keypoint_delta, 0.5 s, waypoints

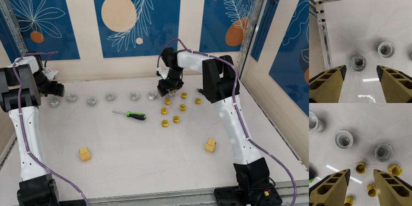R 62 618 821, -17 95 27, 84 -1 55, 49. L -491 614 800, -1 92 38, 100 2 -3, 68. Camera 676, 0 64 77, 100 0 0

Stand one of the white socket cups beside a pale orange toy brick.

R500500500504501502496501497 L491505503509499503485497502
